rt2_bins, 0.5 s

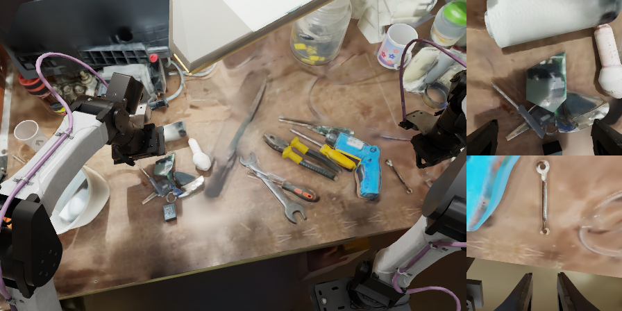R 235 -520 124, -12 -3 -99, 21 -98 1, 18. L 395 100 105, 13 -21 -97, -9 -98 20, 68. Camera -18 -19 857, 44 -9 -90, -20 -98 0

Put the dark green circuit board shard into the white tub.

0 128 128 128 128 128 128 202 133 119 84 127 127 126 59
